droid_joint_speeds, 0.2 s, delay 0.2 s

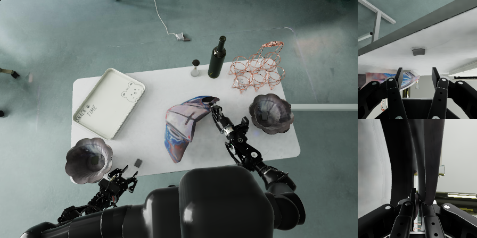R joints 14 -9 49 74 -51 -10 4, 484 -138 90, 90 33 -28, 30 2 96, 7. L joints 20 65 -30 -104 137 31 9, 189 283 60, 66 -45 -59, 56 83 0, 54. Camera 74 49 1166, 31 -1 -95, -8 -100 -1

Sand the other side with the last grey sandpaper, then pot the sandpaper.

[-0.05, 0.06, -0.05, -0.25, -0.11, 0.06, 0.33, 0.79, 0.01, -0.02, 0.00, 0.02, 0.00, 0.03, 0.00, 0.38]
